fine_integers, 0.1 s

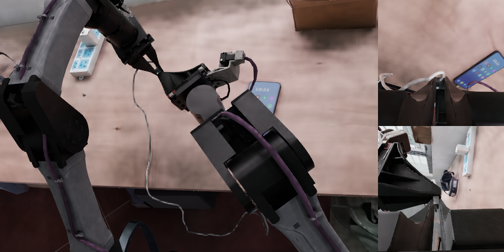R 422 192 144, 77 63 10, 16 -3 -99, 6. L 440 216 152, 15 -4 -99, 61 -78 13, 11. Camera 1 -191 716, 42 42 -81, 19 -91 -37
42186,19177,14352,-14107,5704,-8162,597,43950,21642,15170,28757,10050,2011,1088

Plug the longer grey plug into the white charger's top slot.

42165,19070,14017,-14170,5737,-8236,1918,44059,21627,14770,28767,10053,1847,0
